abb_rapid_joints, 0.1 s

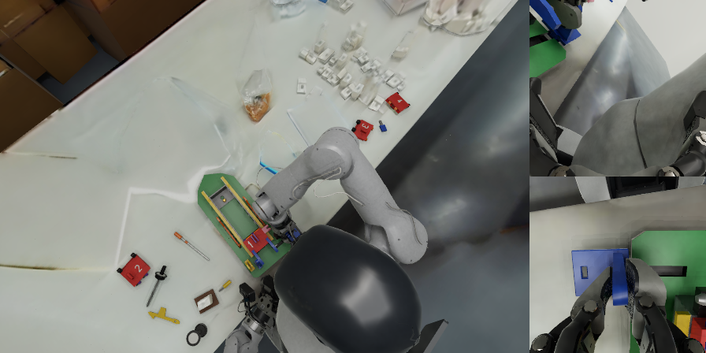R joints 37 -84 -62 -108 -76 -34 -33, 210 -96 58, -48 4 -87, 14 99 -3, 11. L joints -68 30 125 -122 30 -41 3, 121 47 120, 13 -99 -3, -64 -11 76, 119. Camera 209 44 1186, 20 -22 -95, -74 -68 0
T_ROB_R: MoveAbsJ [37.4,-84.4,-61.9,-108.4,-76.3,-34.1,-33.5], vmax, fine, tool0;
T_ROB_R: g_MoveTo 10.6;
T_ROB_L: MoveAbsJ [-67.7,29.5,125.2,-121.6,29.9,-41.1,2.6], vmax, fine, tool0;
T_ROB_L: g_MoveTo 119.4;

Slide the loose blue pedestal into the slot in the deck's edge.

T_ROB_R: MoveAbsJ [36.8,-82.7,-62.7,-107.8,-77.5,-32.1,-35.0], vmax, fine, tool0;
T_ROB_R: g_MoveTo 0.0;
T_ROB_L: g_MoveTo 120.3;
